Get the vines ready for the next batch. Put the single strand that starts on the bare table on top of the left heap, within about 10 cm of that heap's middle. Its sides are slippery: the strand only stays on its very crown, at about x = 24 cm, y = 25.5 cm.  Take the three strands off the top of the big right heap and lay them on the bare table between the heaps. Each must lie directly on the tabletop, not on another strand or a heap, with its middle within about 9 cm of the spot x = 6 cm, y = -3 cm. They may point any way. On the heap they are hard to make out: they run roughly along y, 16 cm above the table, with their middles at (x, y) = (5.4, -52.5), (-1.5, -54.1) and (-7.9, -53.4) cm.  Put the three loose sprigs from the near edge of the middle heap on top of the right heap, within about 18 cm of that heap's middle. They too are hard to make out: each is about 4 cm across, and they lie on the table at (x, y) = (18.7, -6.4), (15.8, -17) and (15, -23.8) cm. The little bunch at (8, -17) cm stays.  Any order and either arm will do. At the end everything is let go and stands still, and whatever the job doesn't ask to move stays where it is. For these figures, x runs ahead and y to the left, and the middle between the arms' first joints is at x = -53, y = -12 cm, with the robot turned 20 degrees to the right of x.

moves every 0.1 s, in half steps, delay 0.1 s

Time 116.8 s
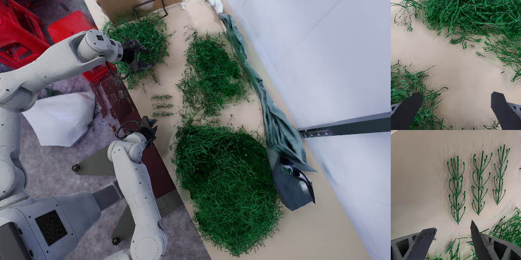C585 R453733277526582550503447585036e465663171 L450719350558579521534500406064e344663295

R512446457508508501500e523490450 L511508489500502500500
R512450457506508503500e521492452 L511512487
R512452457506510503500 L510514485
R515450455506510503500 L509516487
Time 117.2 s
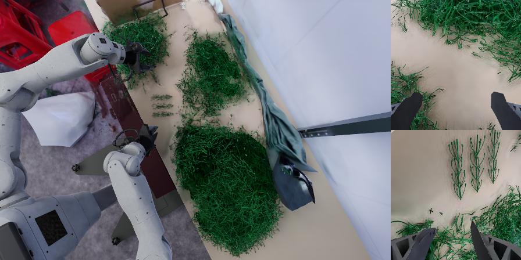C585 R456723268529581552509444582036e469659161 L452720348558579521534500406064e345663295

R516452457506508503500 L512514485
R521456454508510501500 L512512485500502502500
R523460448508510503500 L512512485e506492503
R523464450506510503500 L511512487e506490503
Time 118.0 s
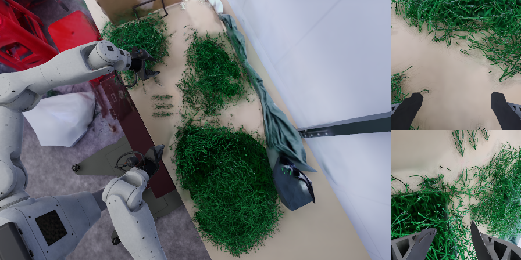C585 R467707247534577554523437575036e473657137 L456725343558579520533500405064e347663295

R536480445506512503500 L512516485
R533482449506510503500 L512516485
R535484449508510501500 L510516483
R538486445508510501500e483518430 L510514483500502500500
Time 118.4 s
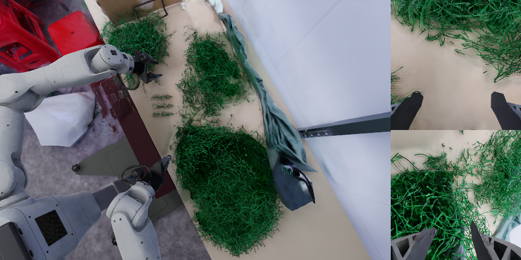C585 R475703236538575555529434569036e471657124 L458728340558579520532500405064e349664295

R535488447506510503500e480518438 L510514485e508494501
R535490447506510505500 L512514485500502502500e510492501
R540492446506510503500 L511510487
R539492448504510502500 L513508489
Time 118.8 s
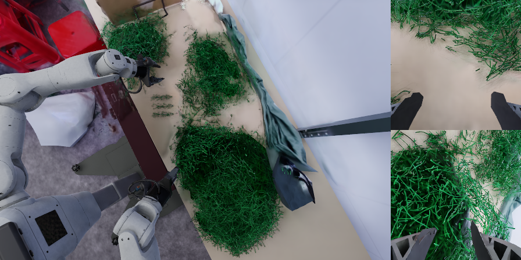C585 R482701226540573555534432565036e467659112 L460730338558580519531500405064e350664295

R537494447504510502500 L509512489
R544492444506510501500 L510516485500502500500
R540494446506510503500 L510516485
R539494448506510503500 L510516485
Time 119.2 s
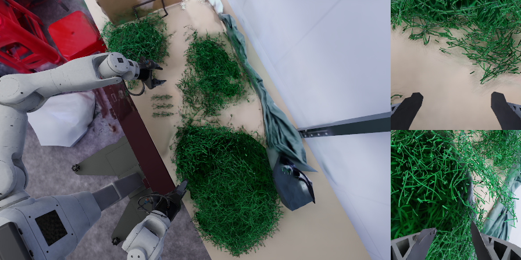C585 R491699214543572555541430559036e460658098 L462732335558579519530501405064e351665295

R542494446506510501500 L510514485500502500500
R542496446504510502500 L510514485
R542496446504510502500 L510516485
R548494444506512501500 L510516483498502502500
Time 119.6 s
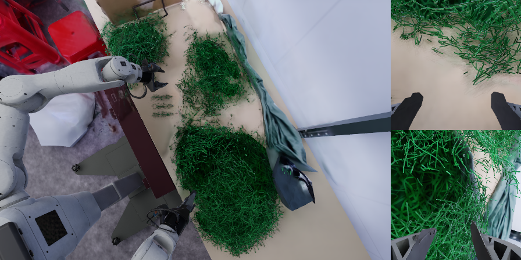C585 R499698203545570555545429553036e453656089 L464735333558579519530501404064e353666294

R544494446506512503500 L510516483e512496501
R542494446504512502500 L509514487
R546494442506512501500 L511510491
R544496444506510503500 L511510489500502500500
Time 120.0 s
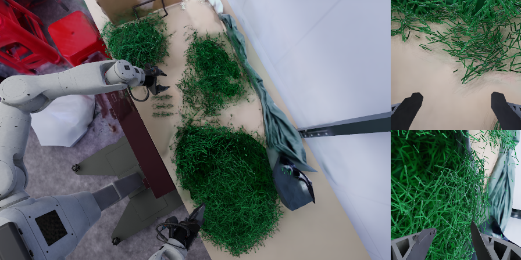C585 R508696192549568555550427546036e446653083 L466738330558580517529500404064e355666294

R544496444504510502500 L509514487
R544494446504512500500 L509514489
R541494448504510502500 L509514489
R525498468504506502500 L505510492
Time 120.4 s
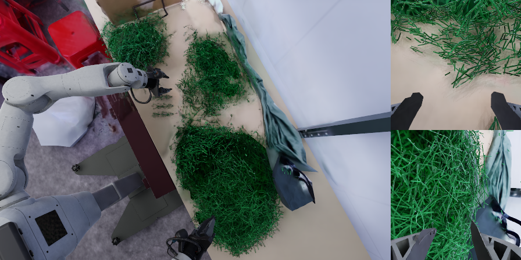C585 R516695183551567554554426541036e441652079 L468739328558580517528500404064e356667294

R523498472502506500500 L503510494
R519498474502504500500 L503508494
R521498472502506502500 L503508494
R516500478 L503508494500502500500
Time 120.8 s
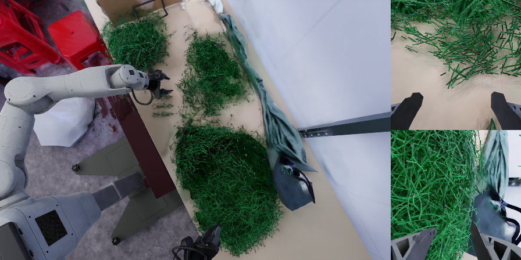C585 R520694177553566553555426538036e439651078 L469741327558580517528500404064e357668294

R514500481502504500500 L503508494
R512500485 L500506496
R509502487 L500504498
R507502489500502502500 L500504498
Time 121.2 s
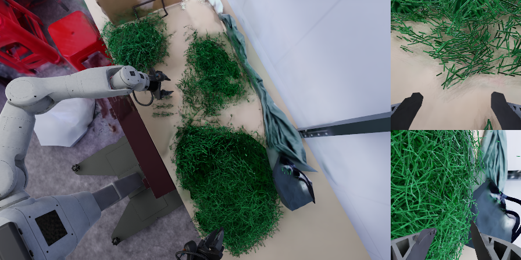C585 R523694174553566553556425536036e437650077 L470741326558580516527500404064e358668294

R507502489 L502504498
R507500491502502500500 L502504498
R507498489 L500504498
R505502490 L500504500
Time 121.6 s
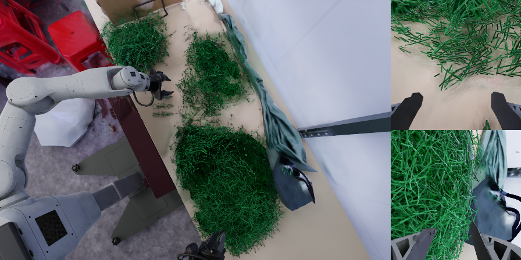C585 R524694172554566553557425535036e437650077 L470742325558580516527500404065e358668293

R502502496 L500504500
hold
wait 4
L514522503
L527540509
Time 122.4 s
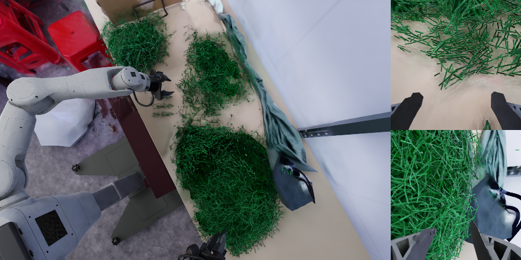C585 R524694172554566553557425535036e437650076 L471743326558579517527500404065e360669293

L522534500
L520526500
L520526504
L518528502
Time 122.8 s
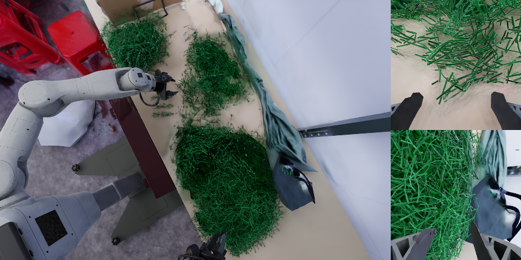C585 R524694172554566553557425535036e437650076 L475749327558580516527500404065e366671291

L516522502
L514516501
L510514501
L508512501
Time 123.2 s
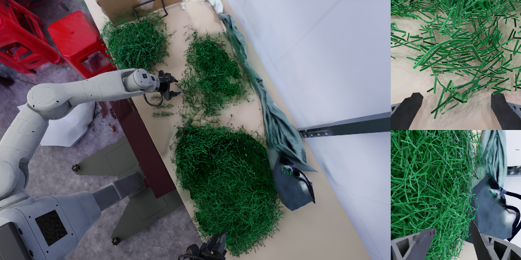C585 R524694172554566553557425535036e437650076 L479754328558580516527500404065e371674289

L506510501
L506508501
L506508501
L506508501
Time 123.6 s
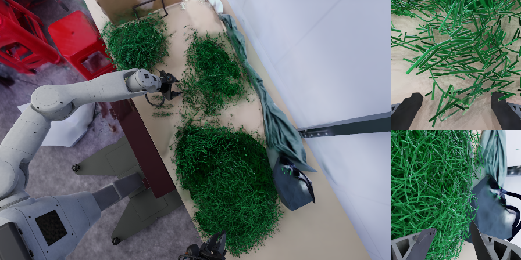C585 R524694172554566553557425535036e437650076 L480755328558580516527500404065e373674289

L506506499
L502504498
hold
hold
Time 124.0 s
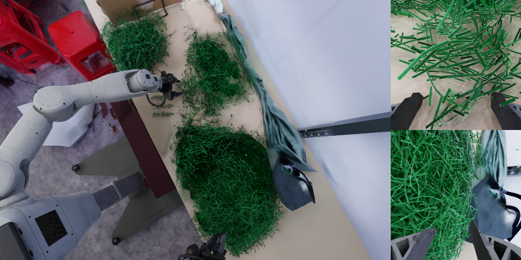C585 R524694172554566553557425535036e437650076 L480756328558580516527500404065e374675288

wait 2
L500498500500500500460
L500498500500500500460
L500498500500500500460
L500498500500500500469
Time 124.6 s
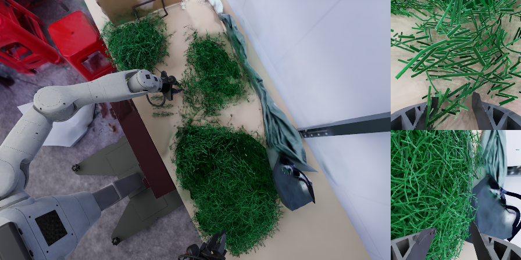C585 R524694172554566553557425535036e437650076 L480756328558580516527500404030e374675288

L500498500500500500471
L500498500500500500471
L505474494500502500471
L509448489
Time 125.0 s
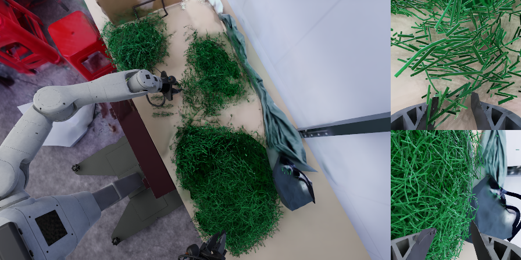C585 R524694172554566553557425535036e437650076 L480756327557581516526500403030e373674289

L518414482502504498490
L523398474500506498490
L527392469500506498490
L530396465500506496490
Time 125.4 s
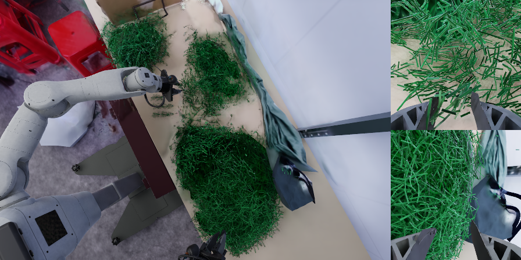C585 R524694172554566553557425535036e437650076 L483738322557581514523501403030e371668291

L535402453500508496490
L535406449500508498490
L540412438500508498490
L545418430500508496490
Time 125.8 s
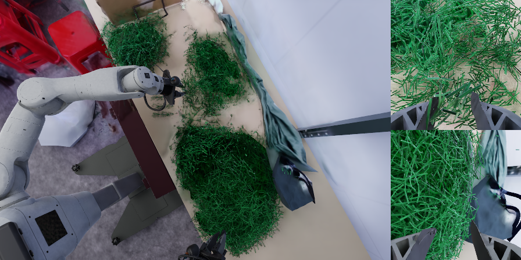C585 R524694172554566553557425535036e437650076 L489720312558581511518501402030e373662292

L543438432500508496490e529466495
L538454437500506498490e529464495
L531458447502506500490
L534464441500506500490
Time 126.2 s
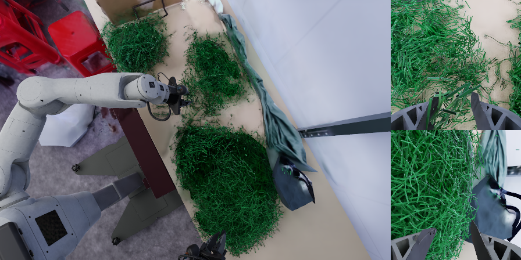C585 R524694172554566553557425535036e437650076 L496711301559580509515500401030e378658291

L536472437500506500490
L537474435500506498490e533470487
L536478437500506498490e534466485
L534478441502506500490
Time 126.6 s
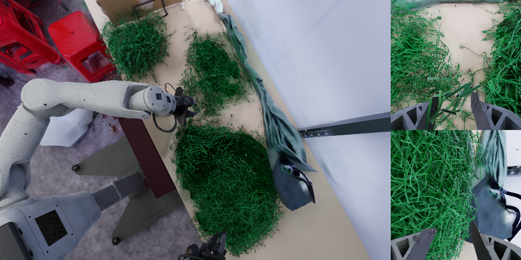C585 R524694172554566553557425535036e437650076 L503705287559580507510500401030e385654287

L536482437
L535490435500504500490
L537492431500506500490e539476476
L537494433e539470474
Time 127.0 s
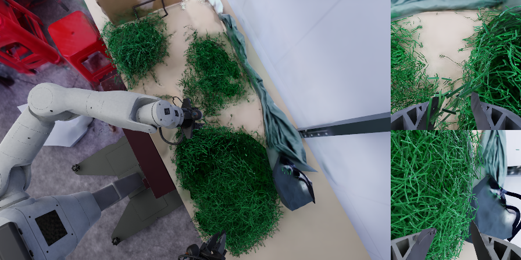C585 R524694172554566553557425535036e437650076 L510703274559580504508500400030e393651283

L536492439502504498490
L534494437502506498490
L533498435
L535498435500504500490
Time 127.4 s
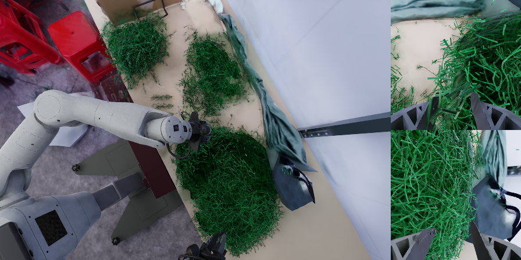C585 R524694172554566553557425535036e437650076 L516702263560580504505501400030e399649278

L537498433498506500490e540482458
L535498433e539478456
L534496437502504500490
L535500435502506500490
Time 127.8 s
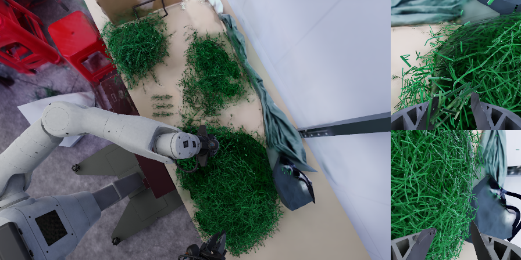C585 R524694172554566553557425535036e437650076 L524702249560580502502500400030e408647268

L535504435
L532516437500504500490
L530530439
L527534446500504500490
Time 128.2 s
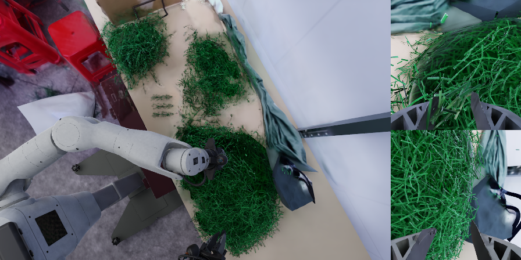C585 R524694172554566553557425535036e437650076 L531705237560580500499501400030e414647259

L516524463
L508528483e510500479
L507532491e508502483
L505530492
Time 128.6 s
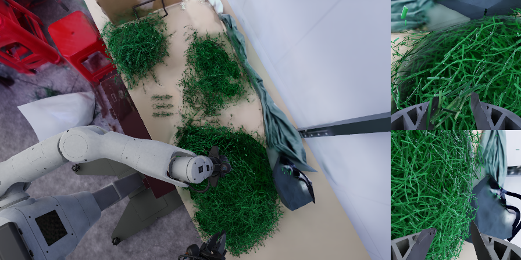C585 R524694172554566553557425535036e437650076 L534710232560580499498500400030e417649253

L503524490
L503524494
L503518494
L503516494
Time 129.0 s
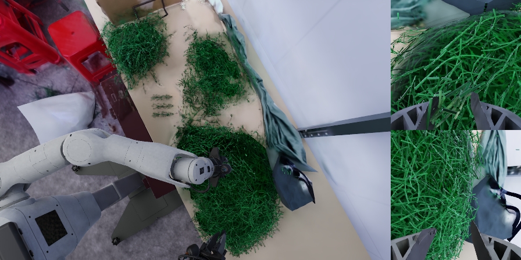C585 R524694172554566553557425535036e437650076 L535715231560580499498501400030e418651251

L502512496
L502512496
L502512496
L501512494
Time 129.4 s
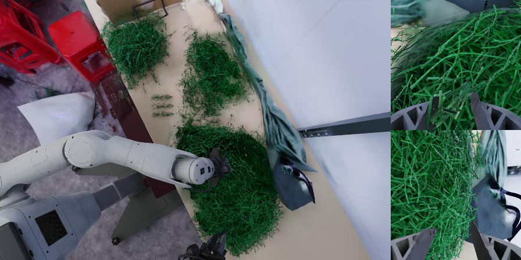C585 R524694172554566553557425535036e437650076 L535716230560580499498501400030e419652249

L500510496
L500506498
Le502492496
Le502490496
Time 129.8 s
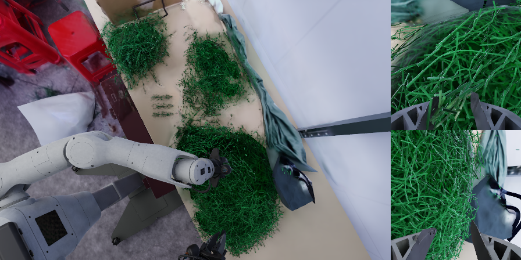C585 R524694172554566553557425535036e437650076 L535718230560580499498500400030e419653249

L502496500
L502496498
hold
hold
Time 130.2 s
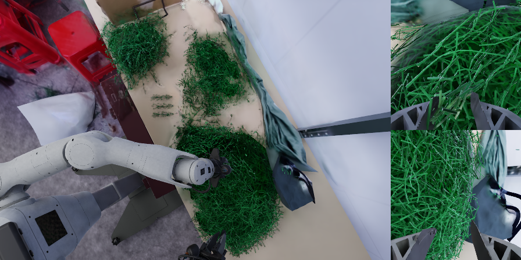C585 R524694172554566553557425535036e437650076 L535718230560580499498501400030e419652249

hold
L500498500500500500537
L500498500500500500537
L500498500500500500529
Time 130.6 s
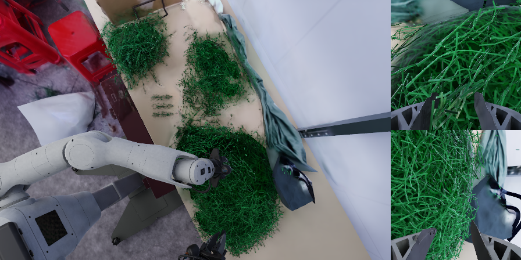C585 R524694172554566553557425535036e437650076 L535718230560580499498501400055e419652248

L500500500500502500510
hold
hold
hold
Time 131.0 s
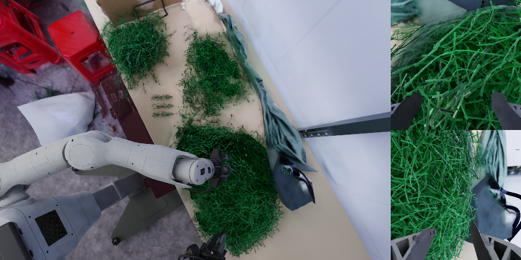C585 R524694172554566553557426535036e437650076 L535718229560580499497500400065e419651250

L484478502
L470458503
L452438513
L439430526498498500500
L447450547
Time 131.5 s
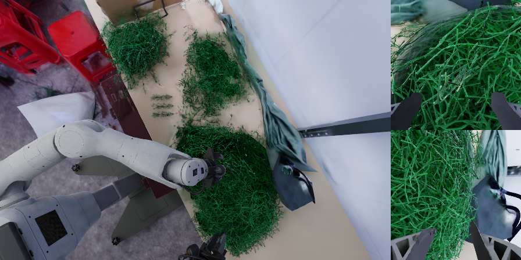C585 R524694172554566553557426535036e437650076 L525708232560580500498501400065e413646260

L460476558498496498500
L464494561
L466498559500496500500
L468502563
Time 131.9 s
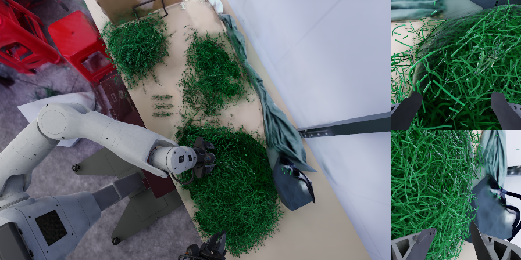C585 R524694172554566553557426535036e437650076 L518705244560580501501501400065e405642272

L468504563500496500500
L468504563
L468504563500496500500
L468504563
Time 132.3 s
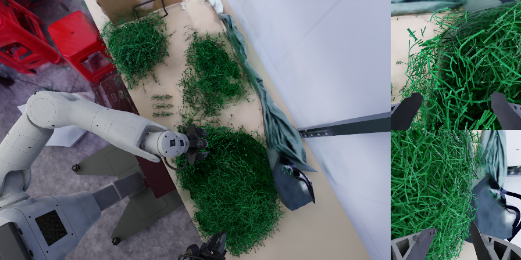C585 R524694172554566553557426535036e437650076 L511705257560580503503501400065e397642279

L468506561498496500500
L467510565498494500500
L468512563
L468516559500496502500
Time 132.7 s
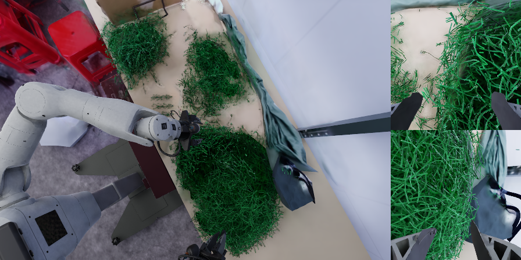C585 R524694172554566553557426535036e437650076 L506706268560580504506500400065e390642284

L466522559500494502500
L468524555
L468534555498496500500
L468540555498494500500
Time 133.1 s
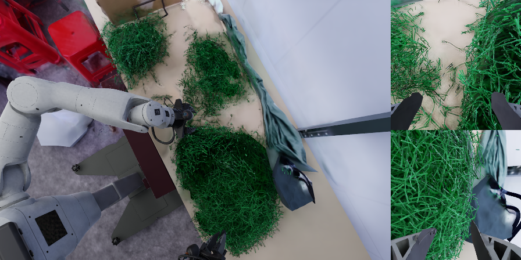C585 R524694172554566553557426535036e437650076 L499711282560579506510501400065e382644289

L467544551
L469548545500496502500
L471552545
L472554541498496502500
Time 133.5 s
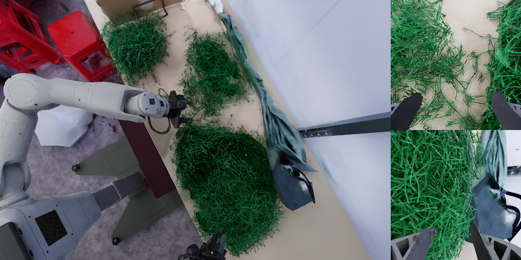C585 R524694172554566553557426535036e437650076 L494719292560580508512501401065e378647291

L474558542498494502500
L476562536500494502500
L477560530
L484540517
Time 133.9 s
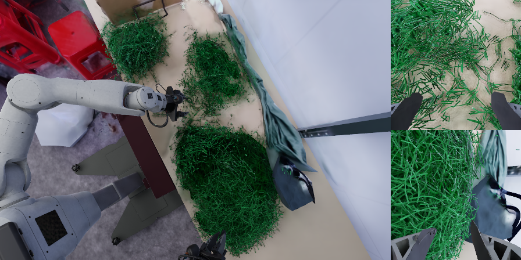C585 R524694172554566553557426535036e437650076 L490730299559580510516501401065e375651292

L487534513498498500500e492522501
L491534511e494524501
L487538511498498502500
L491528507
